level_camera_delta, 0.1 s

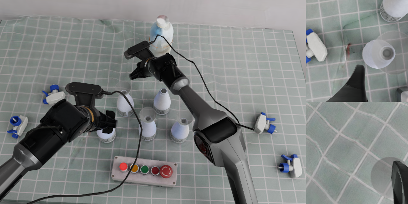R -15 806 533, -30 81 50, 86 1 50, 8. L -132 660 277, 7 91 41, 99 0 -16, 67. Camera 861, 3 90 44, 100 -3 0

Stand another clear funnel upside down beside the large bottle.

R500503499500499499493 L500500500500500500501
